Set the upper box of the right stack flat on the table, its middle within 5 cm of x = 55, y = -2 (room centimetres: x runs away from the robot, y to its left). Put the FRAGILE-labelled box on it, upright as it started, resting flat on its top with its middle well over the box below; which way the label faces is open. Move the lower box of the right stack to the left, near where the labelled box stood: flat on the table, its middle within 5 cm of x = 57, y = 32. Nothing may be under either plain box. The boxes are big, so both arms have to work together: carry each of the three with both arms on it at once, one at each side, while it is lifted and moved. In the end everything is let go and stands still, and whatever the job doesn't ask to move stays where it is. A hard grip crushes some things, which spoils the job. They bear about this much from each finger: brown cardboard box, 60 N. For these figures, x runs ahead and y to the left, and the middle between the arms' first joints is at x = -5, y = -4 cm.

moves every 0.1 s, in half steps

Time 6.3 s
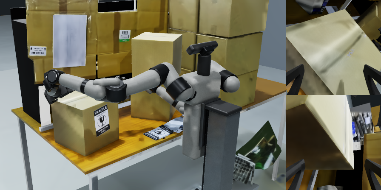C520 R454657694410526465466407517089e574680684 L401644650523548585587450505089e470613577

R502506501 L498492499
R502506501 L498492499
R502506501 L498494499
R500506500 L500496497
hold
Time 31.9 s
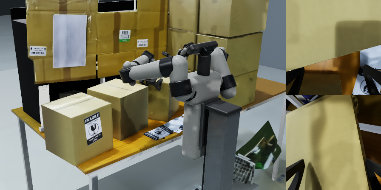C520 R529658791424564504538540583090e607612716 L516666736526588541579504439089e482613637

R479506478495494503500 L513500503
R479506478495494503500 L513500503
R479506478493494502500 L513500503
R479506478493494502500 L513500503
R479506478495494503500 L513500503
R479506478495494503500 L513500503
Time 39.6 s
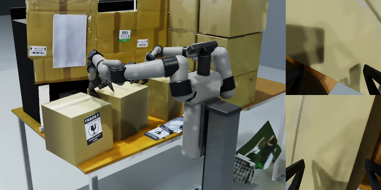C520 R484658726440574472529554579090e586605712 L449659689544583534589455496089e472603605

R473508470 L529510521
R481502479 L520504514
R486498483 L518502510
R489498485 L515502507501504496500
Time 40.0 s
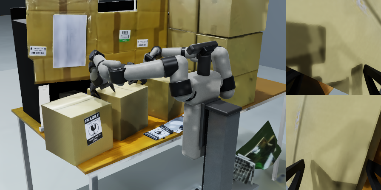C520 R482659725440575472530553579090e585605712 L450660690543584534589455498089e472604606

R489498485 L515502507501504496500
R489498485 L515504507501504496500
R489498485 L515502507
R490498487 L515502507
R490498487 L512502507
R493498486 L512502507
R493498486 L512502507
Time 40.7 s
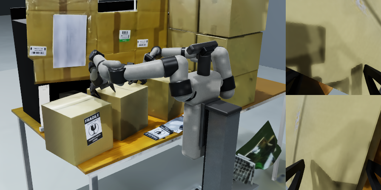C520 R482659725439575473530553579090e584605712 L451660690543584534589455498090e472604606

R493498486 L512500507
R493498486 L512502507
R493498486 L512502507
R493498486 L512502507
R493498486 L512502507
R493498486 L512502507
R493484486 L512488507
R490472487 L512476507
R486456491500496503500 L506456515505502497500
R479438493503494505500 L498436524510502500500
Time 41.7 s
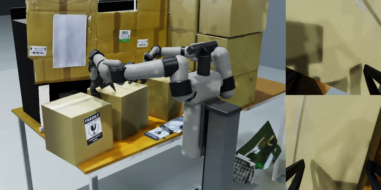C520 R481656726440575473531553579090e583604712 L451657690545583534588453498090e472603607

R480424515507496504500 L492422550520500501500
R487426531510498500500 L491416573528498500500
R506456544507506495500 L506448596528504497500
R520484551504514493500 L517482608527510496500
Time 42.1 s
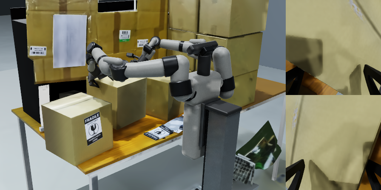C520 R482647735440578480535547581090e580600710 L448646704544576547588454492090e473602613

R524520543500514490500 L525518596521514497500
R517536530499510492500e493498496 L527540574514512496500
R508538512497506495500e488500495 L520540551508508496500
R501530506497504495500 L517530542508506499500
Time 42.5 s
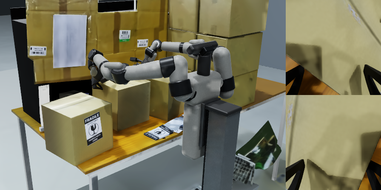C520 R487656743446583486546543577090e579600709 L450655716549572550586452484090e474609622

R492516501 L509520530507504501500
R489518494 L508520522506504499500
R489520488 L508520515
R487518487 L508518512
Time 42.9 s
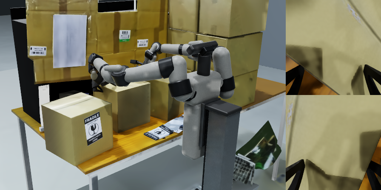C520 R487660745447584488548542577090e578602710 L450660718549571551586453482090e474612624

R504508493 L496508502
R518504500496496502500 L485504493
R526502506e517492501 L473500485502502501500
R531500516 L463498479
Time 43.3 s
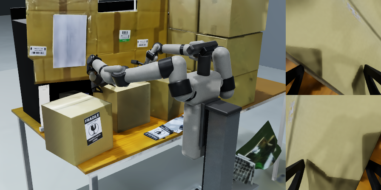C520 R488660744444581484545546577090e580602710 L449660718552569551585452478090e474612625

R528500516 L467498483501496506500
R520498514 L475498490499494504500e495502491
R518500515501504496500 L484496494499496504500
R518500515501504496500 L484502492497496503500
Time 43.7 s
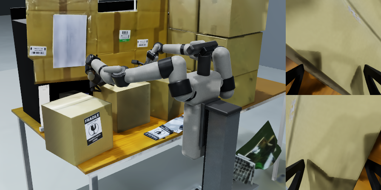C520 R489660744444581483544546577090e580602710 L448659718551568552585453478090e474613624

R518500512 L486506489
R518500512 L485506490496496505500
R514502511 L488502493
R511504509 L491500495
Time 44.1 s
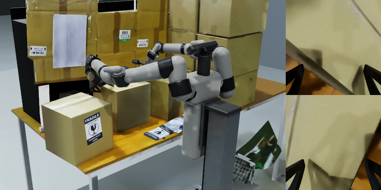C520 R490659745444581483544546577090e581601710 L447660717551569552586453479090e474613624

R508504506 L495500496
R508504506
R506502505
R505502504
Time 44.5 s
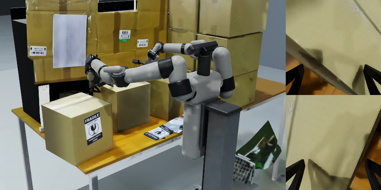C520 R490659745445582484545546577090e581601710 L446660717550570552586454480090e474613624

R503502503
hold
hold
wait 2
R500476500504500501500 L500474500503500503500
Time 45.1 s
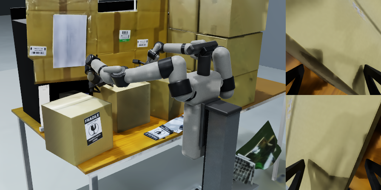C520 R491659746445582485546545577090e582600710 L446660716549570552586454480090e474612624

R500450500507498504500 L498450499503502505500
R497418495510496510500 L490422490504502508500
R485396480510494516500 L486400483504500511500
R457416454506488521500 L460424436499498514500
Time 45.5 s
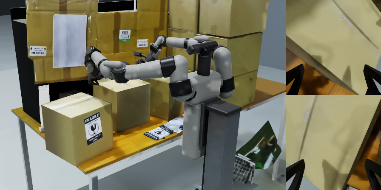C520 R492646745441580489542542580090e586595709 L445646713546572552589459479090e474606619

R436446434502484525500 L442456392494496516500
R424474413494480526500 L426480363491490514500e483482392
R423480405492478525500 L424484359491488514500e490484393
R421482404493480528500e490530512 L435484363494488511500
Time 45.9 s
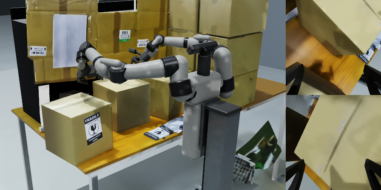C520 R480640732431571483527547584090e586595709 L432640689535579551594468485090e472601600

R417482393493478528500e486536514 L439488361495486509500
R417488387490478528500 L441492358499482504500
R415488386490480528500 L443492359500480503500
R414488372489480529500 L443496359504476498500
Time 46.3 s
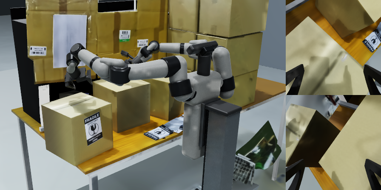C520 R465639713423557472509553584090e582602711 L421638662526580554596471497090e475596582

R411488359486478530500 L445498363508474494500
R415494355484476528500e443564500 L442506369515470489500e522496433
R419498353484476526500e437574495 L441512376521466484500e520500444
R427504353484476526500 L442526385525464482500
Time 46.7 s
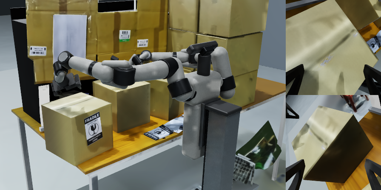C520 R450640689419541458489559580090e573613710 L410638638521570569592462511090e480595570

R431502357485476524500 L445534394531464481500
R448498381488480521500 L457530420527472486500
R461502406490484515500 L466522438522478489500
R481496448492490509500 L482508472512490495500
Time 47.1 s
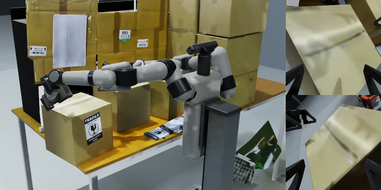C520 R441642669421530447474561575090e563620707 L402643624513555582585451520090e481595567

R491488477495496506500e491516495 L493502489
R496486489496498505500e497512500
R497488487496498505500
R497486487
